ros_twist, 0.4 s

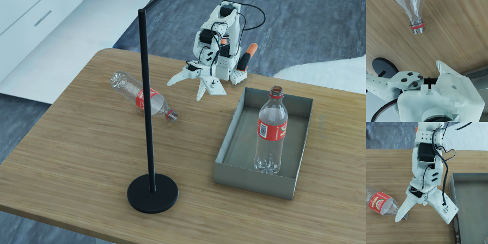R 230 -39 101, 39 -8 -92, -68 64 -35, 95. Camera 1305 264 946, -73 -23 -64, -29 96 -1

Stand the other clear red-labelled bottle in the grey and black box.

twist: {linear: {x: -0.043, y: -0.120, z: -0.010}, angular: {x: -0.16, y: 0.42, z: 0.17}}
gripper: {position: 0.096}
